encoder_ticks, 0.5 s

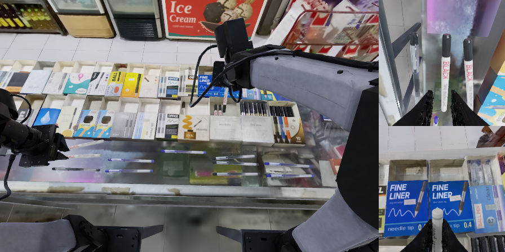R joints 21 108 75 -22 16 21, 459 -106 106, 61 -8 -79, -10 -99 2, 11. L joints 36 91 53 -52 6 -59, 216 363 52, 6 -9 -99, 100 7 5, 21. Camera 57 7 558, 45 1 -89, 2 -100 0
2289,3274,2896,1802,2234,2285,11,2455,3080,2652,1454,2116,1377,21

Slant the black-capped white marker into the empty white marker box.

2280,3315,2884,1857,2220,2249,0,2466,3075,2646,1463,2106,1388,22
